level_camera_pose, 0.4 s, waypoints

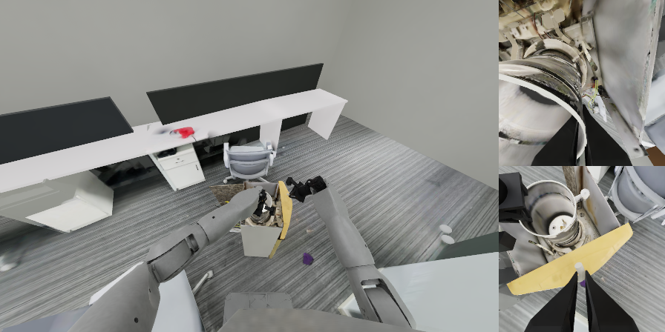R 246 733 445, -43 87 25, 51 0 86, 12. L 41 830 378, -2 100 -4, -34 -4 -94, 6. Base. Camera 1684, 0 73 69, 100 0 0
R561683361457587525551500586012 L510707345498600496466496406006 B500500500

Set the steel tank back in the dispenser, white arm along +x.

R562683361457587525551500586007 L511708345498600497466496406000
